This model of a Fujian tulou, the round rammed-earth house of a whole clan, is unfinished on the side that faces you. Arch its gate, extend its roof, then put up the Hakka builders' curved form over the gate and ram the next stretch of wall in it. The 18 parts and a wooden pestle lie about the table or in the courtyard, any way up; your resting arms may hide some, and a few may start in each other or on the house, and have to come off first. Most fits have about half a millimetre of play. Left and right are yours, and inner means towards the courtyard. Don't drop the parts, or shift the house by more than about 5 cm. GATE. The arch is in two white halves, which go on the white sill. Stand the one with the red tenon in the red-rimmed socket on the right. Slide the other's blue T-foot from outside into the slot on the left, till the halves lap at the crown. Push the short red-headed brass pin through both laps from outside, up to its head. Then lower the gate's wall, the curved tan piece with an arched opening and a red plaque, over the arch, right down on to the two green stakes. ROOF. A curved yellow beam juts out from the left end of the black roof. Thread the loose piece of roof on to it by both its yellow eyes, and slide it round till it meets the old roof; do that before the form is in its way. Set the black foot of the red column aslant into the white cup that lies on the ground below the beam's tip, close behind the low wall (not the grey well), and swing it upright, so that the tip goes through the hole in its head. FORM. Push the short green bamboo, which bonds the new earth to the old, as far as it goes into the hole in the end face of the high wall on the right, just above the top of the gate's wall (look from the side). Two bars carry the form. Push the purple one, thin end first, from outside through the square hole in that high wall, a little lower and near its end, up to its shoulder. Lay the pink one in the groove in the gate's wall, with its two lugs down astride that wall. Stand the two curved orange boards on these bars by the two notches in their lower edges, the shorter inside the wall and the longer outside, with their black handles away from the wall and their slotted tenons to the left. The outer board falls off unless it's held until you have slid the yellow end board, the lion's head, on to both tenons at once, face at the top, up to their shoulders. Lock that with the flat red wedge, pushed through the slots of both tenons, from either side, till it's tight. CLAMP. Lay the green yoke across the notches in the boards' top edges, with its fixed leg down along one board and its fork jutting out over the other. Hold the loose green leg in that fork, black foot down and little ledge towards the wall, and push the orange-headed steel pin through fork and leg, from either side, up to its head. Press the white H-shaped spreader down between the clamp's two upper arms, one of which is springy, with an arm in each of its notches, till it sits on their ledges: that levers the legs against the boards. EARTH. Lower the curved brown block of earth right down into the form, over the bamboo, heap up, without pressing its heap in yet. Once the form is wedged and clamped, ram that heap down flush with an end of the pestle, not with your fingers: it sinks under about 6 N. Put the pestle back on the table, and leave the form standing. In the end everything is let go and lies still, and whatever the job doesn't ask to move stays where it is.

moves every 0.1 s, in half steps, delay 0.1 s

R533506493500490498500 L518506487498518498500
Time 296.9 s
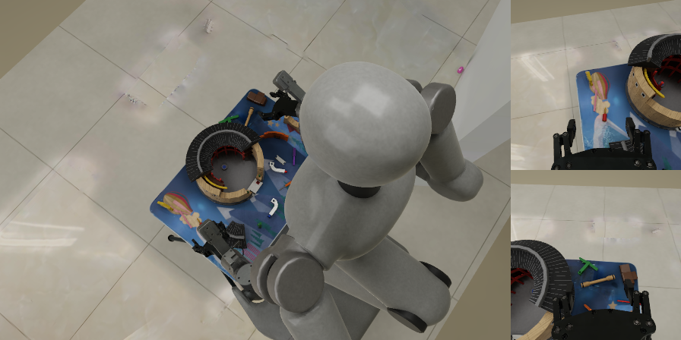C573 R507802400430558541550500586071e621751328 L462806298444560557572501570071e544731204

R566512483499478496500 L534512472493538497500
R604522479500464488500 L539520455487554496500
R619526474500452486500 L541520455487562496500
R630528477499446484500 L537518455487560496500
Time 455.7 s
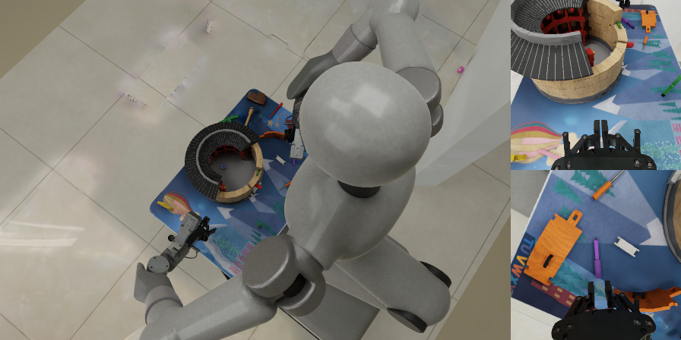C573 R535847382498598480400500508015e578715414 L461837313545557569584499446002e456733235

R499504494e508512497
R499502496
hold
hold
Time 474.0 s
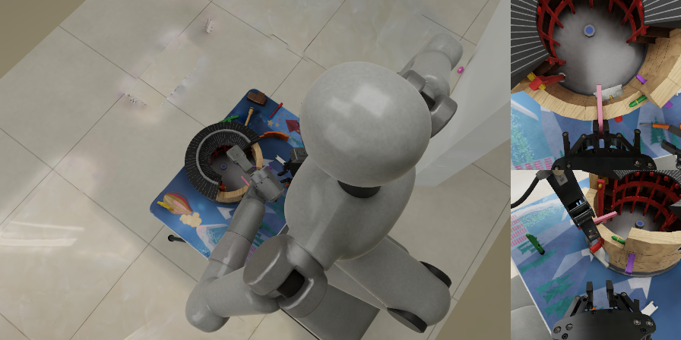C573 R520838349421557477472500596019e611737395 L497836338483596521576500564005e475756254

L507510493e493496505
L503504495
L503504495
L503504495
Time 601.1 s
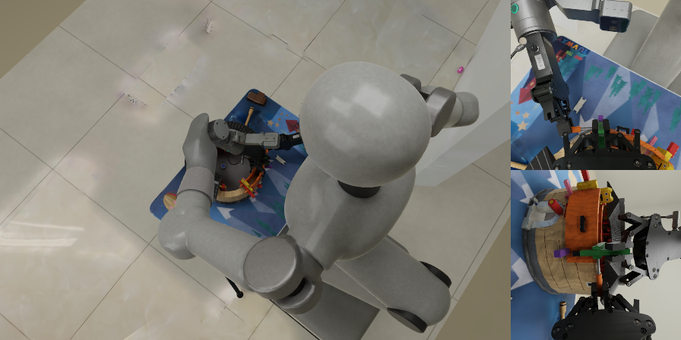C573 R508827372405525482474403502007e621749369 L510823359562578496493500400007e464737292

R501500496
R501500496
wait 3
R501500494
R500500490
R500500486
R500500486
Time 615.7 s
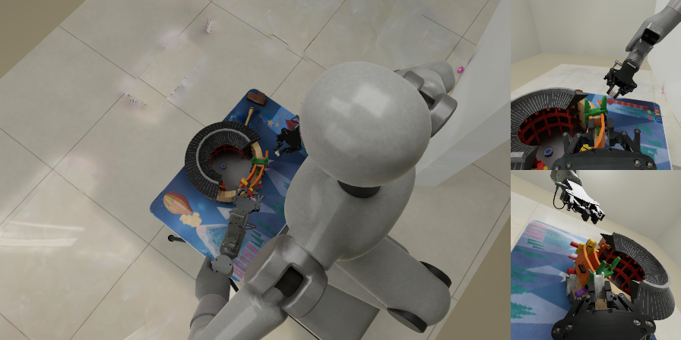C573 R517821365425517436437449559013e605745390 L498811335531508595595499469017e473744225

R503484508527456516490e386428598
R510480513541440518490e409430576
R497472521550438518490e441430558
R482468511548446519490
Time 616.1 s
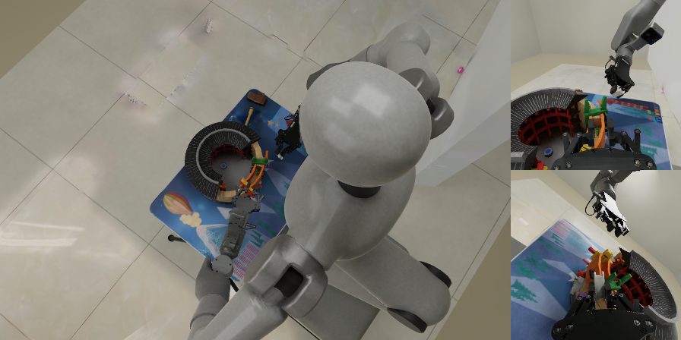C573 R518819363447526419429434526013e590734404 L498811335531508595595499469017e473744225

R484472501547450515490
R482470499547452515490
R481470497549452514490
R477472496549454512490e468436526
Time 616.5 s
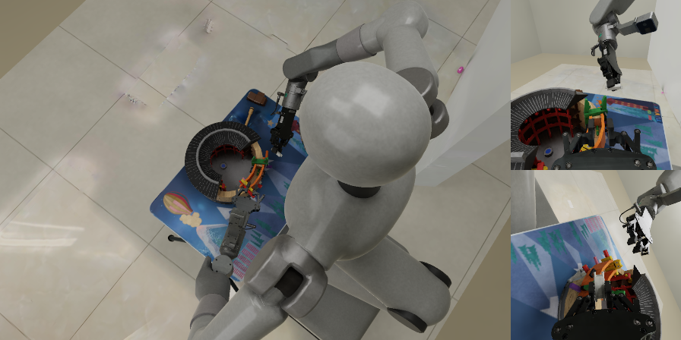C573 R516815364475551418435428475013e584723411 L498811335531508595595499469017e473744225

R475476494551454512490e459438523
R474478492554454509490
R470478489554456509490
R469480487554458509490
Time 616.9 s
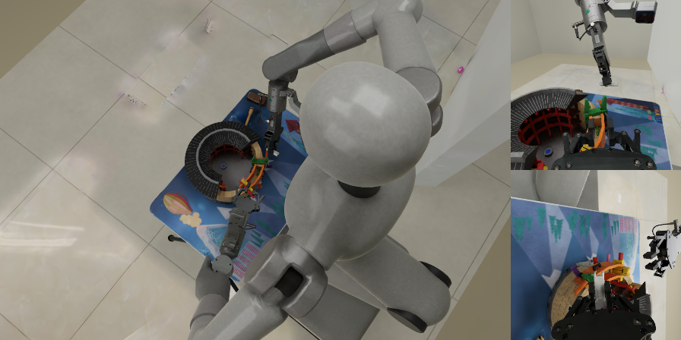C573 R512812364495579439455443431013e577712415 L498811335531509595595499469017e473744225

R467482485554460509490
R467484483556460509490
R467492481554462507490
R470498479550466506490
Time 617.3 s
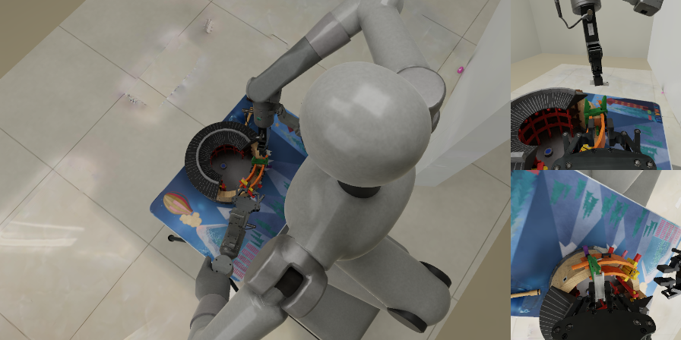C573 R506810363503597476480476405013e563706414 L498811335531508595595499469017e473744225

R479518485535476504490
R490532487523484502490
R499526496510494500490
R503510493
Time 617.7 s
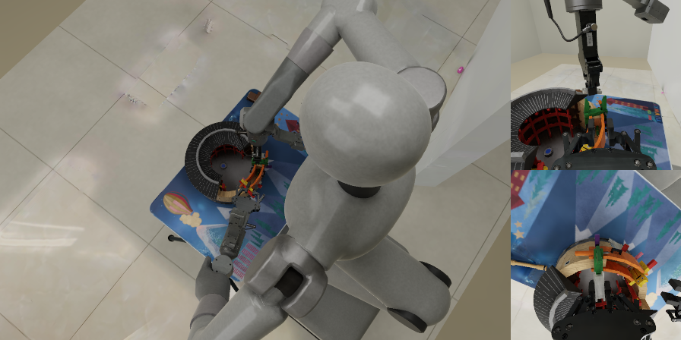C573 R502813361501600499495499400013e550707409 L498811335531508595595499469017e473744225

hold
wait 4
R500502500500506500490
R500504500500512498490
R500510500500508498490
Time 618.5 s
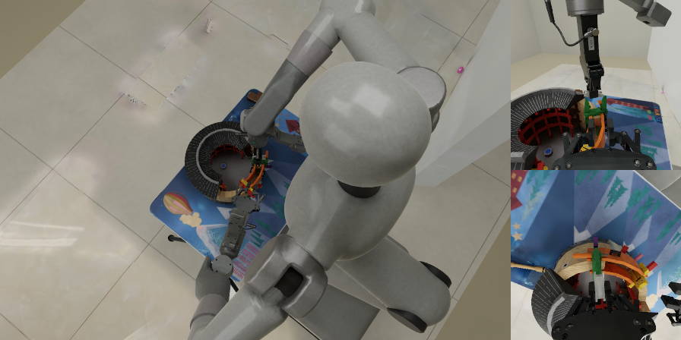C573 R503814360502600499493499400013e549708409 L498811335531508595595499469017e473744225

R498516500
R500512498
R508506497
R512502496499500496490
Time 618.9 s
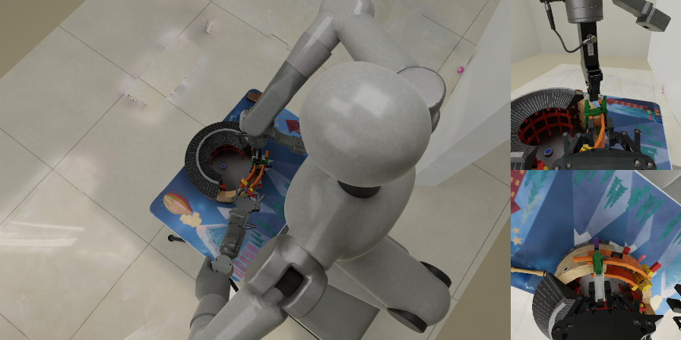C573 R503817361502600499491499400013e549709408 L498811335531508595595499469017e473744225

R512502496
R506504499499500484490
R502508500499498472490
R494508501499498472490
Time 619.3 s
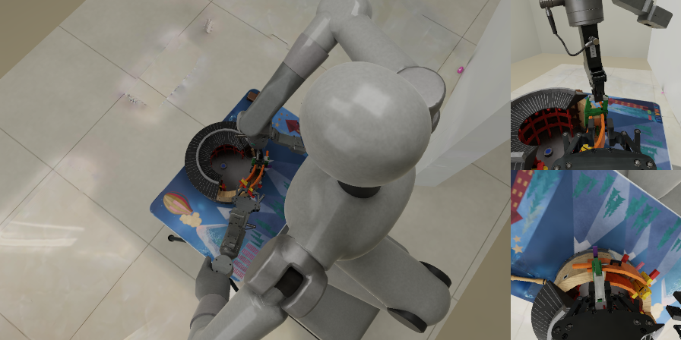C573 R505817360512599498491499400013e547709407 L498811335531508595595499469017e473744225

R494506501500500474490
R494504503499500484490
R494502503
hold
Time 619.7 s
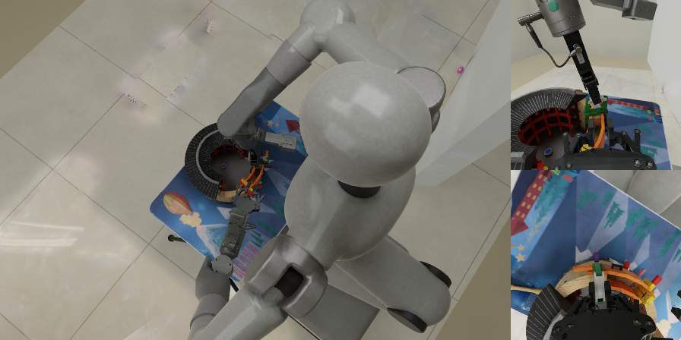C573 R504818360526596497492499400013e539710401 L498811335531509595595499469017e473744225

hold
hold
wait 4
R500506500
R498512498
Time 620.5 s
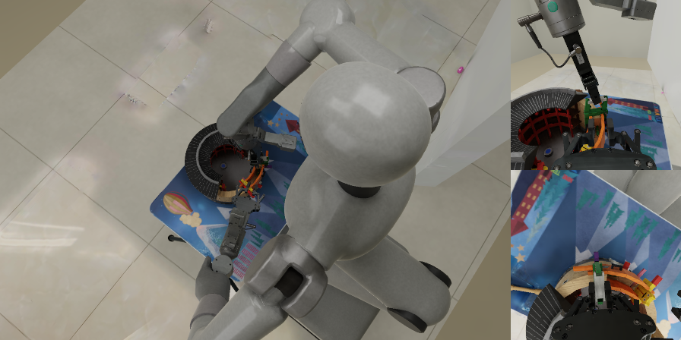C573 R504818360526596497492499400013e538710401 L498811335531509595595499469017e473744225

R498514498
R500516498
R500516500
R502514498
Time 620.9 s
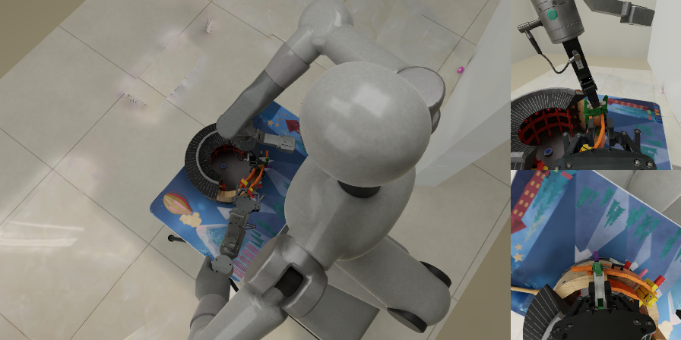C573 R504821360526596497492499400013e538712400 L498811335531509595595499469017e473744225

R502510498
R502510498
R502510498
R502510498
R502510498
R502510498
R502510498
R502510498
R502510498
R502510498
R502510498
R502510498
R502508498
R502506498500500500514
R500502500
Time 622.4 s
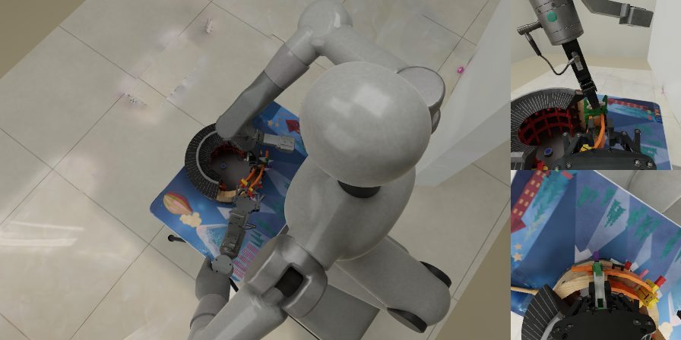C573 R503821360527596497492499400013e538712400 L498811335531509595595499469017e473744225

R502502500500500500509
hold
hold
hold
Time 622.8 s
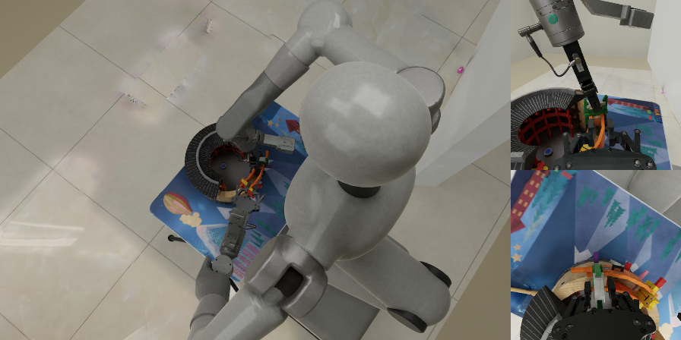C573 R504822360527596497492499400024e538712400 L498811335531509595595499469017e473744225

hold
R498478502496506501516
R499456504492514501516
R493444519483532505511
R491442530473548508500
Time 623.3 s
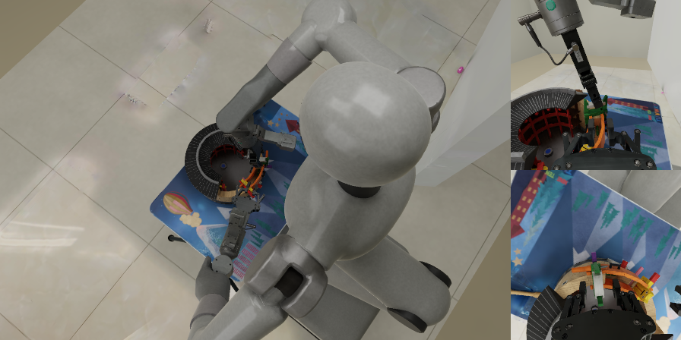C573 R504816360526596490484494401038e542710403 L498811335531509595595499469017e473744225

R490462550469558509500
R492482560467560507500
R496500563468564505500
R496508561468566505500
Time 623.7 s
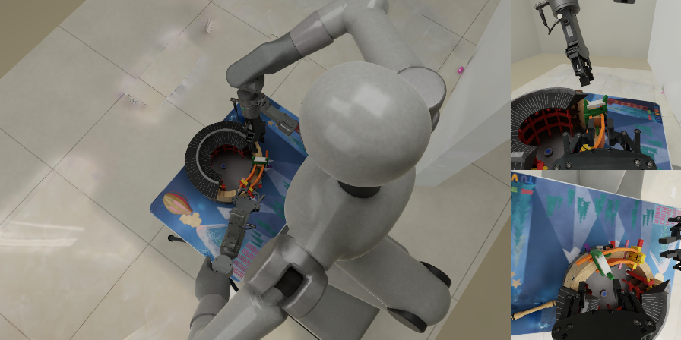C573 R502810369511591461449471419039e559707412 L498811335531509595595499469017e473744225

R497514557470566505500
R499518557472566503500
R499520553474566502500
R499522553476566502500
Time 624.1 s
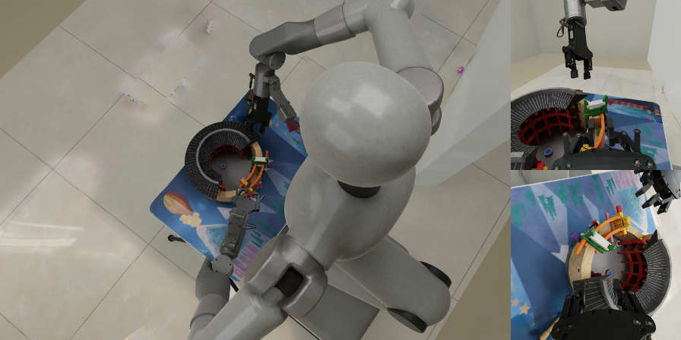C573 R501812379484581443421455459039e574711415 L498811335531509595595499469017e473744225

R501522553476566500500
R501522553477568498500
R502522552479568495500
R502520550479566495500
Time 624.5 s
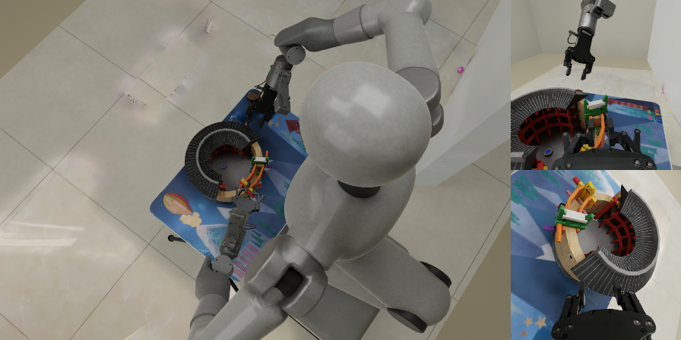C573 R499815390456571445413452509039e585714415 L498811335531509595595499469017e473744225

R502520548481566495500
R502520546483568493500
R503520544482568489500
R503520544484566486500
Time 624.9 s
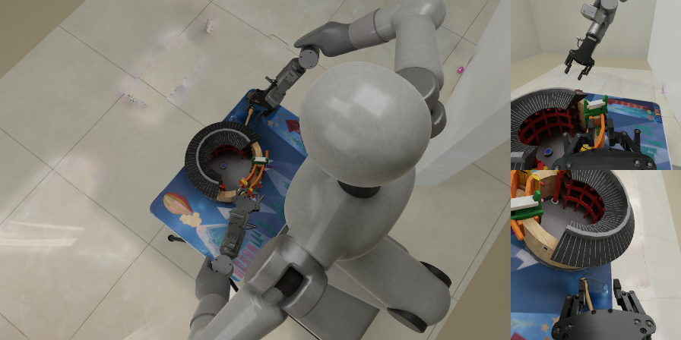C573 R498819400435567463427460556039e593715413 L498811335531509595595499469017e473744225

R502518546485564484500
R500518547485564482500
R498518549485564480500
R498520549484562478500e503518493
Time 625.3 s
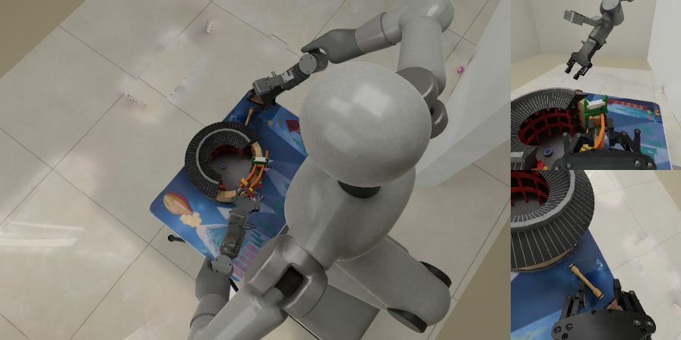C573 R498823412432573489460476588039e596715412 L498811335531509595595499469017e473744225

R496524551484560476500e491524493
R494528550484562474500
R495536554485560470500
R493542554483556468500
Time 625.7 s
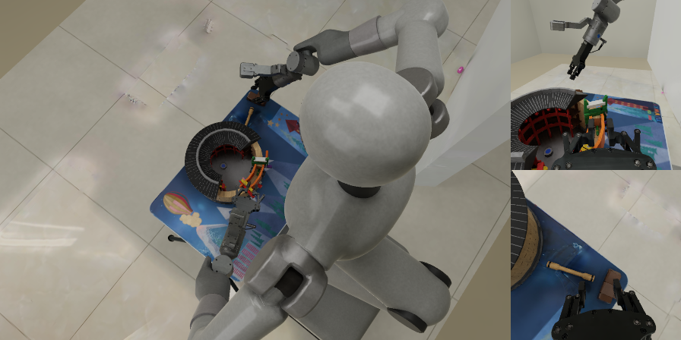C573 R498829423447585508501491600039e593720411 L498811335531509595595499469017e473744225

R491554546483552468500
R488562540483548470500
R486564525486532478500
R485560519492520487500
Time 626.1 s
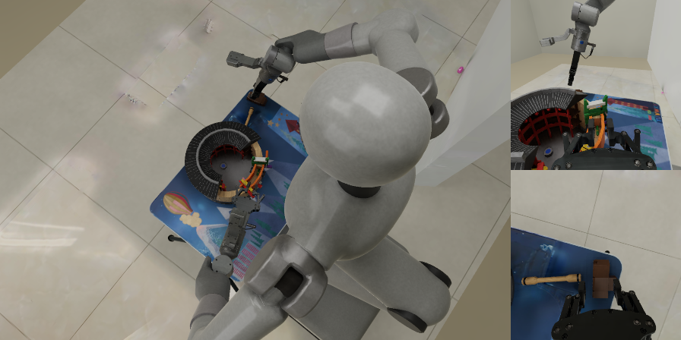C573 R497840431472595511534499594039e579727409 L498811335531509595595499469017e473744225

R491536510497510494500
R498514502
hold
hold
